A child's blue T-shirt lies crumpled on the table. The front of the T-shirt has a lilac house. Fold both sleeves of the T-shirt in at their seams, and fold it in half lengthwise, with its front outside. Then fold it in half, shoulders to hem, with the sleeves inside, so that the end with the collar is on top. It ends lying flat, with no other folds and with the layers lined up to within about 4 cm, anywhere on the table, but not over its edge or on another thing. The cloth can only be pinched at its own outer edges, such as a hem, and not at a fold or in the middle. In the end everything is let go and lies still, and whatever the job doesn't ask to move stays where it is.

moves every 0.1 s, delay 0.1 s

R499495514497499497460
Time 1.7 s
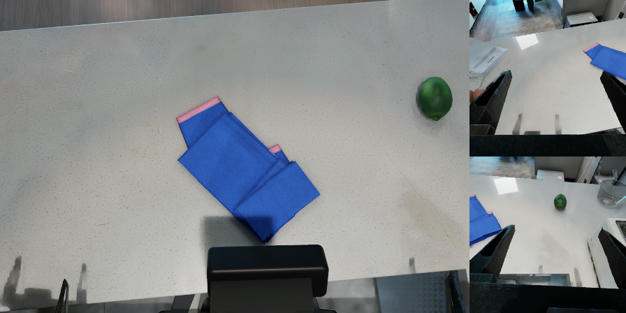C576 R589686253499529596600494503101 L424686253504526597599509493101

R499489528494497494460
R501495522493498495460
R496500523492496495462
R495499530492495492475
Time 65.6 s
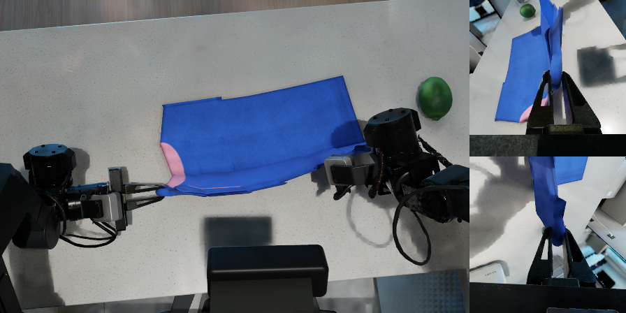C576 R560712305504586552481450584012 L469719286595525516507534406012

R505515481 L505518481500503501490
R504514481 L505515481501504501490
R505517478500500500490 L506516479504506502490
R506521474 L506519475503506503490
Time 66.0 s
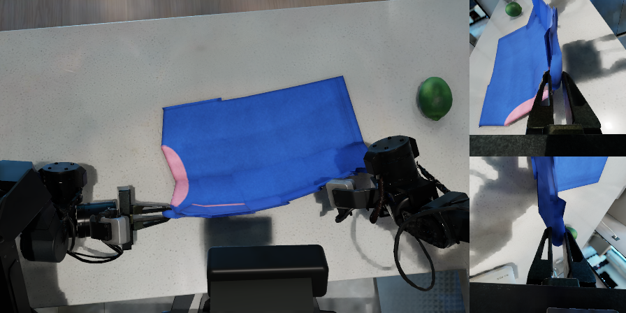C576 R562720297504586550480451585012 L471726278596527511500537407012

R507521472 L506518474504507503490
R507521472500501500490 L507515473506508502490
R506518474 L506512477505506502490
R505516477 L505511479504506502490
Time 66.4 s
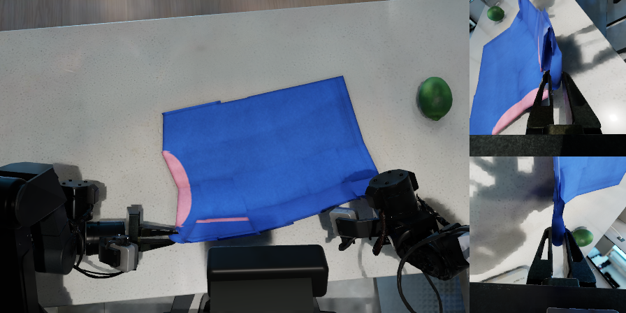C576 R565728286505587549481452586012 L474733269595530505490544411012

R504514480500499500490 L505510481504506502490
R505513482 L504508484503505501490
R504509485 L504506486503504501490
R503506489 L503505490503503501490
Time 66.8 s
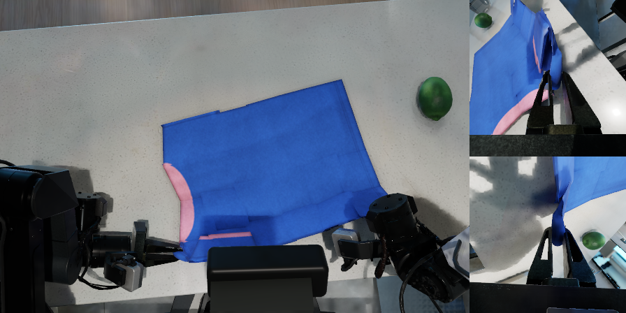C576 R566734279505587549480453586012 L475737263595532500484548414012

R502505492 L503503491502502501490
R501504494 L502503493502502501490
R501503494 L502502493
R501503494 L502502494501502500490
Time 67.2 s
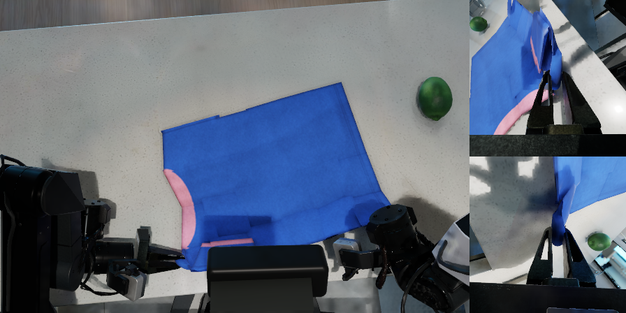C576 R567736276505587549479453586012 L476739260594534499481551416012

R501503494 L502502493501502500490
R501503494 L502502494502502501490
R501501496 L501501496
R501499499500501501519 L501499498501501500519
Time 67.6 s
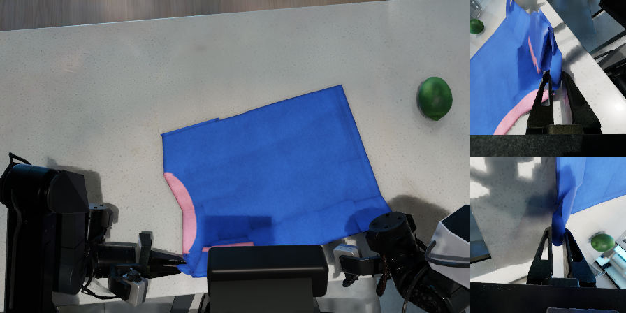C576 R567738274505587549479453586012 L476740258594535497479552417012

R500498501500501501519 L501499499500500499519
R500497502501501501514 L501499499500500500514
R499497502
R499497502
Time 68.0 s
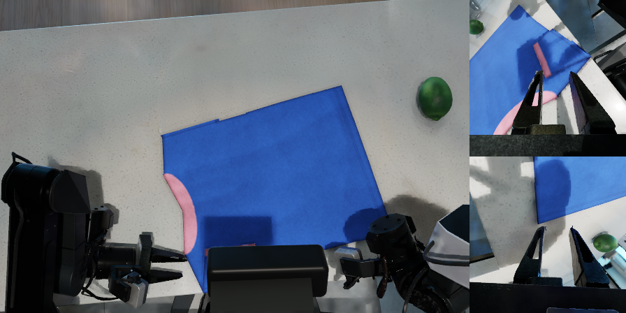C576 R568738273505588548479454586029 L476740257594535497478552417029

R499497502
R499497502
R499497502
R500498502
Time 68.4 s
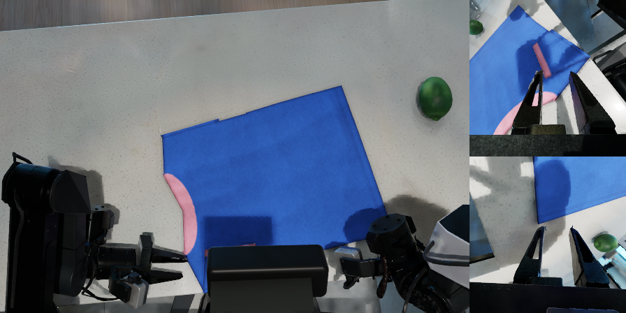C576 R568738273505588548480454587029 L476740257594535497478552417029

R500498501
R500498501
R499498501
R499498502
R500498502
R500498502
R499498501
R499498501
R499498501
R500498502
R500498502
R499480497 L489485501
R498461492 L478469501
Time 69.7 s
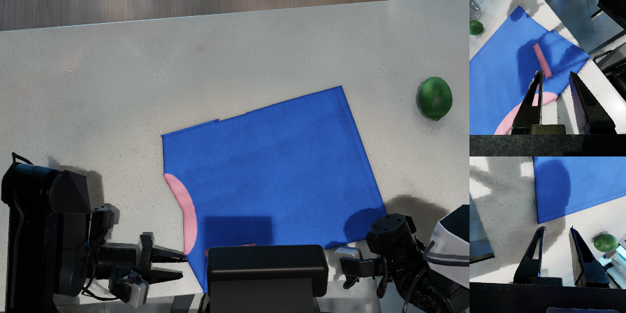C576 R569737271507589545479457588029 L475739255593535495476550416029

R496462500504501504500 L486475516501496502500
R497476507504502506500 L500491526500493504500
R501488506502503505500 L510502530499492507500
R503489505501504505500 L513502535499491508500
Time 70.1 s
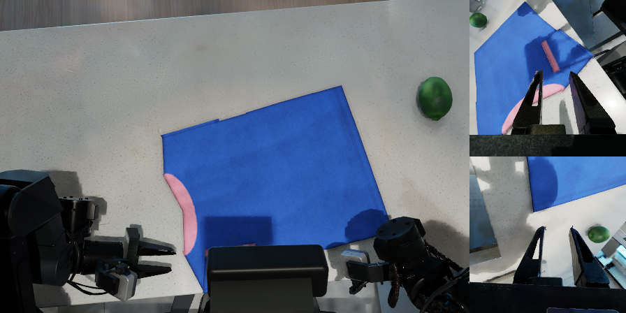C576 R568727271503588547482454587029 L473734263591542502481544412029

R502490506502503505500 L511499528501494506500
R504490507502504505500 L511499528501494506500
R506489508501505506500 L513501533498492508500
R505489508502505506500 L513499531499493506500
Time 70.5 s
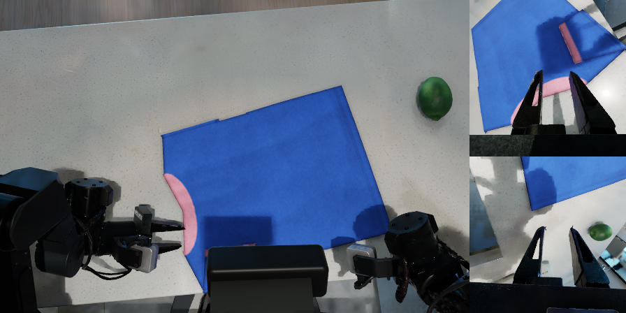C576 R569725273499588547490453588029 L476735275585552510487539409029

R506489510503505506500 L513498531499493506500
R508490510502505506500 L513501534498492508500
R509490510502505505500 L513499531499493507500
R509491511502505506500 L514499531499493507500
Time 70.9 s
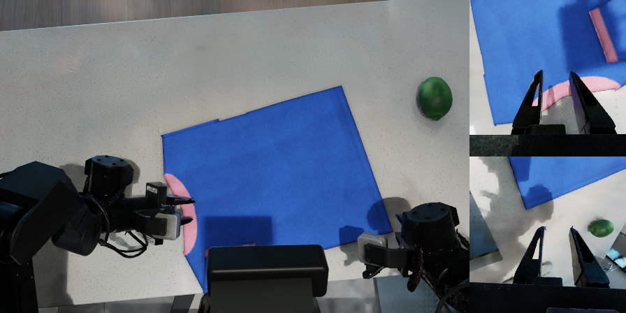C576 R571722276495587548499452588029 L481736287577562517493535406029

R509491512501505507500 L514500533498492508500
R510491511502505505500 L514499530499493506500
R510491511502506505500 L514500531498493506500
R510492512502506506500 L514502533496491508500
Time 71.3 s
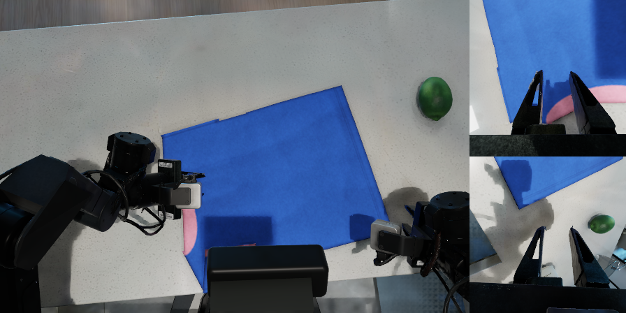C576 R574720279491587549508452587029 L485736298567571523501530405029

R510492512502505505500 L513501530498493507500
R511492511502505505500 L514500530498493507500
R511492512502505506500 L514503533497491508500
R510492511502505505500 L514501530498493506500
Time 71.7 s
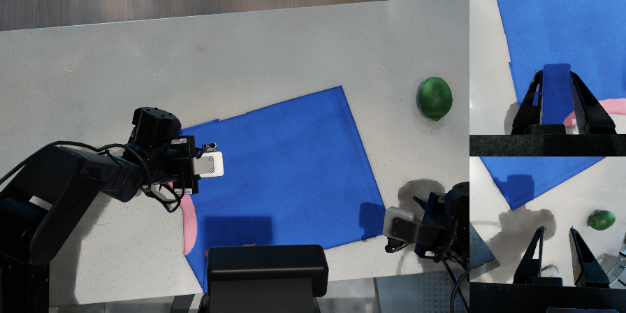C576 R577718283486586550518453586029 L489737311554580527510526404029

R510493511502505505500 L514502530497493507500
R510493511501505506500 L513503534497491509500
R510493510501505504500 L514502531498493507500
R509494508501504503500 L513505526498494505500
